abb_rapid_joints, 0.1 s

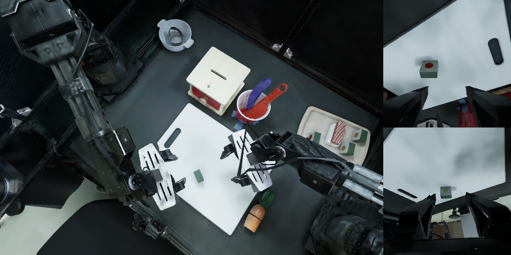R joints -5 4 23 24 52 104, -45 -71 100, -32 19 -93, -52 -85 0, 58. L joints -28 20 -1 23 73 83, -134 40 120, 34 -18 -92, 49 87 1, 51. Camera -126 -11 703, 18 15 -97, 59 -80 -2
T_ROB_R: MoveAbsJ [-5.2,4.2,23.5,23.5,52.3,104.4], vmax, fine, tool0;
T_ROB_R: g_MoveTo 58.1;
T_ROB_L: MoveAbsJ [-28.5,20.1,-1.3,23.5,72.5,82.6], vmax, fine, tool0;
T_ROB_L: g_MoveTo 50.7;

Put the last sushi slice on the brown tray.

T_ROB_R: MoveAbsJ [-0.8,7.8,19.1,22.7,52.0,107.7], vmax, fine, tool0;
T_ROB_R: g_MoveTo 57.9;
T_ROB_L: g_MoveTo 51.5;
